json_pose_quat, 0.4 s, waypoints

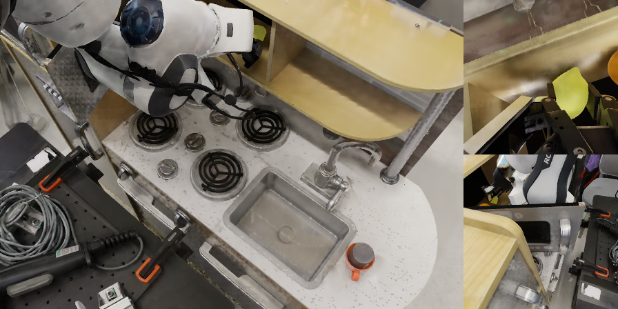R 730 37 271, 72 6 -69, 15 96 25, 35. Camera 239 -364 913, 37 34 -87, 68 -74 0
{"arm": {"position": [0.730, 0.037, 0.271], "rotation": [0.387, 0.119, 0.910, 0.086], "gripper": 0.035}}

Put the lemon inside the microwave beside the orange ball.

{"arm": {"position": [0.725, 0.038, 0.274], "rotation": [0.385, 0.117, 0.912, 0.084], "gripper": 0.000}}
